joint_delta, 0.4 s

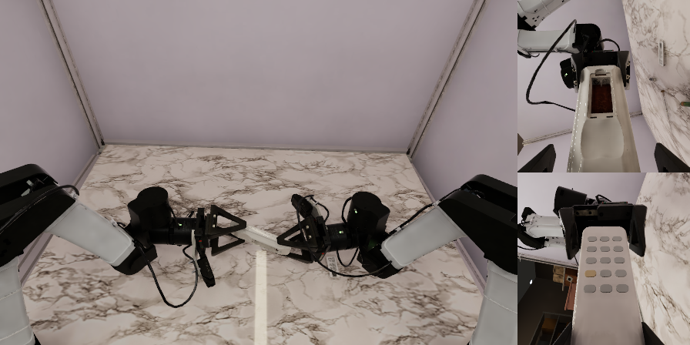R joints 36 109 37 68 -64 72, 222 -52 143, -17 98 -4, 24 1 -97, 51. L joints -40 107 37 67 49 107, 247 36 151, 3 -100 -4, 26 4 -96, 79. Camera -148 15 663, 76 -2 -65, 0 -100 4

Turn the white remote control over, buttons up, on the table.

R498503498510499493477 L579447430518577489501
